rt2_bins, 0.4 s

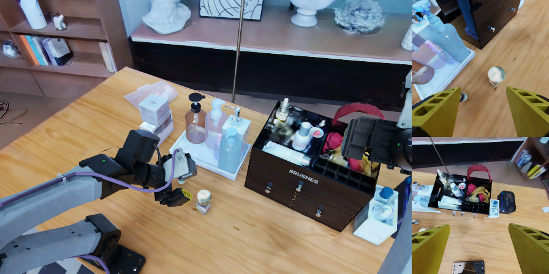R 260 -272 391, 70 -5 -71, 0 -100 7, 93. L 225 102 117, 52 -56 -64, -81 -57 -15, 71. Camera -110 -101 705, 63 27 -72, 40 -92 0

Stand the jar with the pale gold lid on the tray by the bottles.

0 128 128 128 128 128 128 0 127 115 111 125 134 125 60
